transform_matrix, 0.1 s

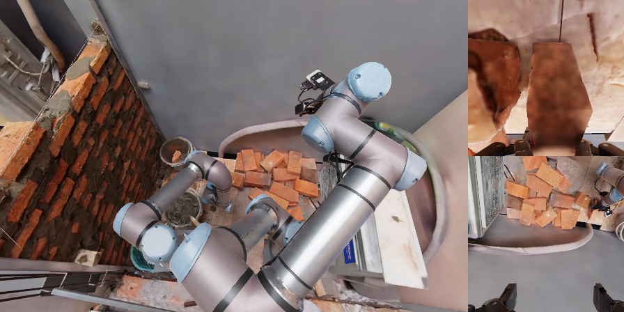R 372 -292 1044, 50 -1 -87, -1 100 -1, 88. L 619 86 86, 65 -11 -75, 17 99 0, 41. Camera -108 -19 1615, 49 0 -87, -2 -100 -1
right matrix: -0.867 -0.009 0.497 0.372 -0.015 1.000 -0.008 -0.292 -0.497 -0.014 -0.867 1.044; gripper: 0.088
left matrix: -0.742 0.170 0.648 0.619 0.127 0.985 -0.113 0.086 -0.658 -0.001 -0.753 0.086; gripper: 0.041

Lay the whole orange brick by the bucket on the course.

left matrix: -0.735 0.172 0.655 0.621 0.126 0.985 -0.118 0.083 -0.666 -0.004 -0.746 0.113; gripper: 0.001
